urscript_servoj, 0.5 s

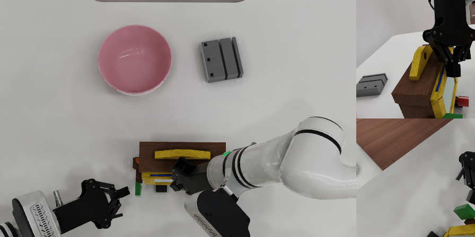R joints 47 95 -137 -90 -108 -57 99, 274 7 125, 1 50 -87, 62 68 39, 0. L joints 9 -97 122 77 -119 -41 127, 264 105 97, 43 -75 -50, -90 -34 -25, 0. Camera 165 5 950, 27 0 -96, 0 -100 0
servoj([0.8151, 1.6564, -2.3900, -1.5643, -1.8883, -0.9899, 1.7225]) # right
rq_move(255) # right
servoj([0.1521, -1.6911, 2.1246, 1.3390, -2.0853, -0.7185, 2.2196]) # left
rq_move(255) # left

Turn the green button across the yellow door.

servoj([0.8151, 1.6564, -2.3898, -1.5643, -1.8882, -0.9899, 1.7234]) # right
servoj([0.1562, -1.7039, 2.1734, 1.4164, -2.0347, -0.6267, 2.1547]) # left
